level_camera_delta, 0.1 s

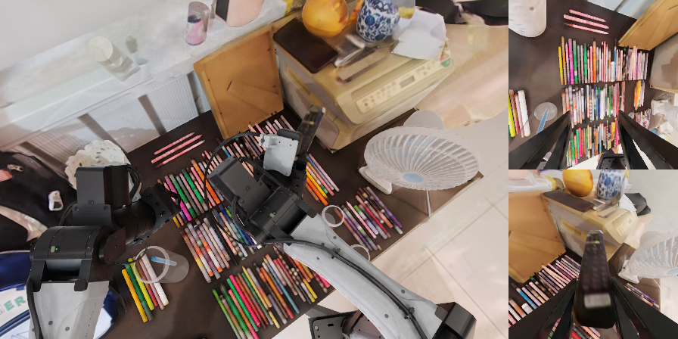R 81 524 249, 44 40 81, 90 -22 -38, 43. L -187 558 145, 16 88 45, 77 -39 50, 59. Camera 793, 0 93 38, 100 0 0

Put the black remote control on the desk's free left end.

R478497476497482500489 L510501518491487486507
